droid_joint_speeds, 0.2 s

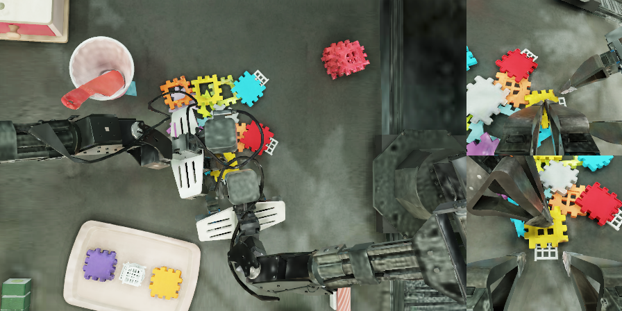R joints 21 23 27 -46 55 131, -7 -96 11, 58 15 -80, 23 -97 -2, 44. L joints 10 30 16 86 -15 -94, 38 -87 25, -14 -71 -69, -96 -9 28, 0. Camera 13 3 840, 4 -13 -99, 0 -99 13

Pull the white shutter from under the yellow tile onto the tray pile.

[0.00, 0.00, 0.00, 0.00, 0.00, -0.01, 0.14, 0.01, 0.00, 0.01, -0.02, -0.01, 0.03, 1.00]
